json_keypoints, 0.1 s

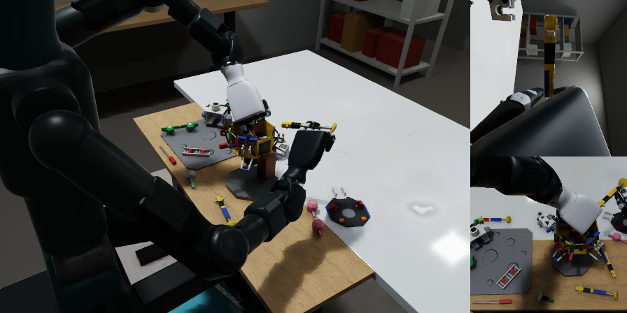R 583 -179 231, 80 60 4, -7 2 100, 11, tips -31 66 212, -23 95 206, -28 67 143, -46 80 131, -69 90 130. L 471 -51 179, 22 -12 -97, -43 -90 2, 27, tips 7 70 218, 1 117 214, 16 74 153, 34 84 140, 58 94 142. Camera -34 -789 747, 42 69 -58, 85 -52 -1
{"right": {"points": [486.6, -250.8, 226.1, 583.9, -179.8, 215.8, 581.8, -179.0, 246.3], "thumb": [-31.2, 66.1, 212.4], "index": [-22.8, 95.1, 205.5], "middle": [-27.9, 66.8, 143.2], "ring": [-45.8, 79.9, 130.8], "little": [-69.2, 89.6, 130.0]}, "left": {"points": [444.4, -36.2, 294.9, 460.8, -72.3, 179.2, 481.2, -29.7, 178.5], "thumb": [6.8, 69.6, 218.4], "index": [1.5, 116.9, 213.8], "middle": [15.7, 73.5, 152.9], "ring": [34.2, 84.2, 140.5], "little": [58.2, 94.2, 142.2]}}

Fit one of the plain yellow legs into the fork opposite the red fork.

{"right": {"points": [486.7, -238.9, 210.8, 582.3, -165.9, 204.8, 581.5, -165.9, 224.8], "index": [-22.8, 95.0, 205.5], "middle": [-27.9, 66.8, 143.1]}, "left": {"points": [445.9, -36.1, 295.8, 469.0, -60.1, 180.1, 477.5, -42.0, 179.8], "thumb": [7.2, 69.5, 218.4], "index": [1.5, 116.8, 213.7]}}
